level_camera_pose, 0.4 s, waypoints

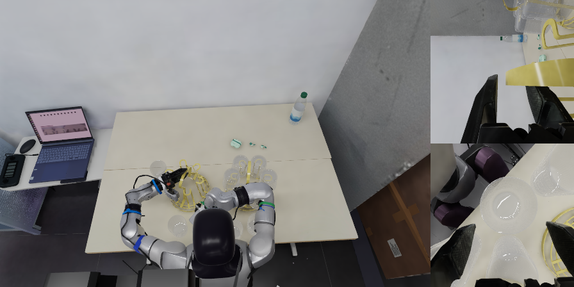R -70 1007 279, -24 93 -28, -74 1 67, 81. L -150 914 462, 86 2 50, -1 100 -2, 28. Camera 1128, -2 83 55, 100 3 0
R483752320476593472426501567081 L462728366586502550499600498028

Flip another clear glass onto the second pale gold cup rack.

R480763316475593471426501567082 L463727365587501549500600499032
